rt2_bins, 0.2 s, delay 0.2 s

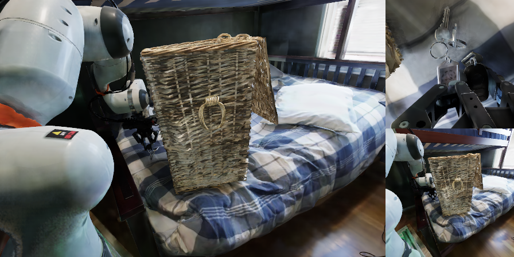R 477 443 55, -8 -8 -99, -55 83 -2, 31. Camera 19 -300 573, 65 60 -46, 63 -77 -10

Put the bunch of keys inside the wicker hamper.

0 109 125 171 129 124 140 254
